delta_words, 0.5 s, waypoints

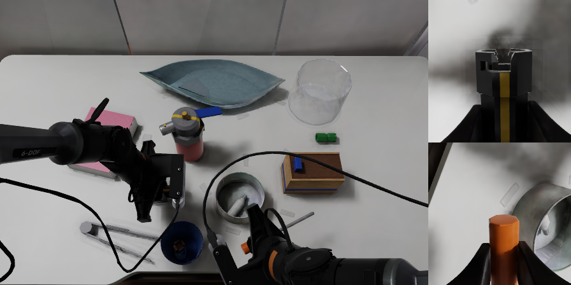R 77 610 128, -19 90 40, -42 -44 80, 18. L -112 675 250, 25 97 0, 3 -1 -100, 28. Camera 706, 0 88 48, 100 0 0

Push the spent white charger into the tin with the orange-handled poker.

R right 21 down 71 away 30 tipnear 16 cw 6 tipright 5 close 15 L left 2 down 12 near 1 tipaway 1 cw 1 close 10
